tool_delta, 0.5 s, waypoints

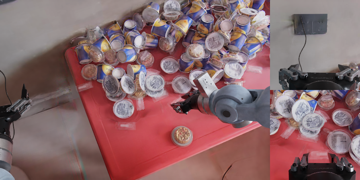R 151 855 401, -32 85 41, 79 0 61, 50. L -361 645 346, -21 24 95, 98 3 21, 104. Camera 887, 0 89 46, 100 0 0

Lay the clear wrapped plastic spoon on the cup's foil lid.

R483555425485501525489
